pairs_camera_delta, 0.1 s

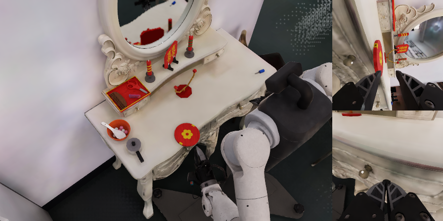R 472 -43 1532, -73 -8 68, 51 -73 45, 0. L 142 182 1280, -26 -82 50, 11 -54 -83, 31. Camera 1357, 0 -52 -85

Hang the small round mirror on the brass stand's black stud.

R: position x=+0 y=+0 z=+0 rotation rx=+0.1 ry=+0.0 rz=+0.1 | L: position x=+5 y=-2 z=+5 rotation rx=+1.9 ry=+2.5 rz=-7.4 grip=-1
